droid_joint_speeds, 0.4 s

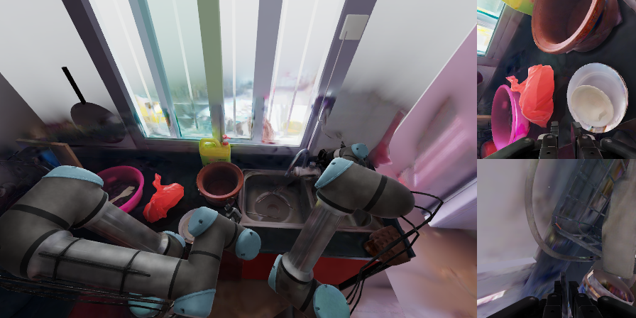R joints 57 -58 94 -144 -59 -150, 744 -465 257, 51 28 -81, -68 -44 -58, 12. L joints -5 -114 123 -56 -64 -252, 240 153 392, 49 57 -66, -33 -59 -74, 18. Camera -99 0 1113, 70 3 -72, 5 -100 1

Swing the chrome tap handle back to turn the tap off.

[-0.03, -0.04, 0.06, -0.01, 0.01, 0.32, 0.86, 0.00, 0.00, 0.00, 0.00, 0.00, 0.00, 0.79]
